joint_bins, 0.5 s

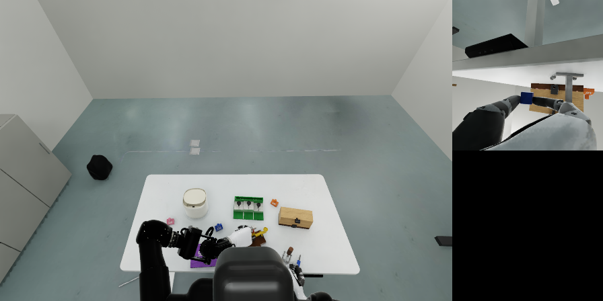R joints -55 -25 69 116 105 6 -27, 213 -285 2, 69 -52 -50, 56 83 -8, 13, tips -25 138 199, -32 170 213, -39 127 163, -60 130 156, -81 134 150. L joints -86 19 14 -111 125 -22 23, 328 -23 71, 31 9 -95, 13 -99 -6, 32, tips 28 113 189, 30 180 200, 37 127 148, 58 132 141, 79 136 135. Camera -72 22 1126, 69 1 -73, -2 -100 -3

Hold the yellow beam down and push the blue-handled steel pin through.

127 128 128 128 128 128 128 0 128 128 128 128 128 128 128 128 128 128 128 128 128 128 128 128 128 128 128 128 128 128 103 128 128 128 128 128 128 128 128 128 128 128 128 128 128 128
